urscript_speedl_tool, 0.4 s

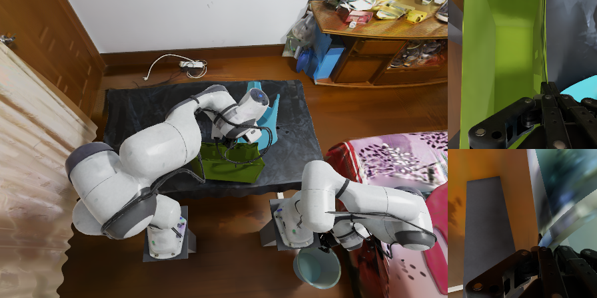R 543 1467 107, -54 83 -17, 2 -19 -98, 5. L 6 859 476, -31 95 4, 6 -3 100, 2. Camera 1842, 0 89 46, 100 0 0

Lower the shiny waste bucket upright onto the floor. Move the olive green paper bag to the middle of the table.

speedl(in_tool([-0.003, 0.004, 0.120, 0.08, 0.00, 0.04]), a=5) # right
rq_move(255) # right
speedl(in_tool([0.000, 0.000, 0.000, 0.00, 0.00, 0.00]), a=5) # left
rq_move(255) # left
